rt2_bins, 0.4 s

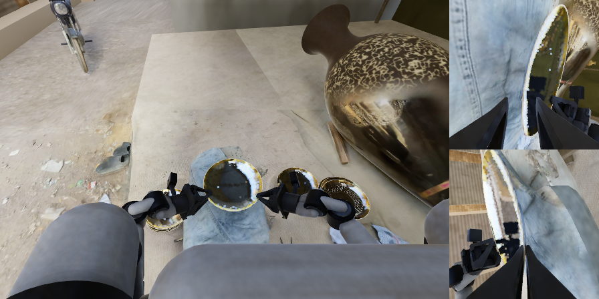R 416 -56 333, 48 75 -46, -16 -44 -89, 2. L 416 122 333, 52 -71 -47, 19 -43 88, 30. Base. Camera 62 61 929, 69 0 -72, 0 -100 0

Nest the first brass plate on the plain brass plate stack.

0 127 119 133 133 127 131 255 120 145 140 126 126 130 111 128 128 128
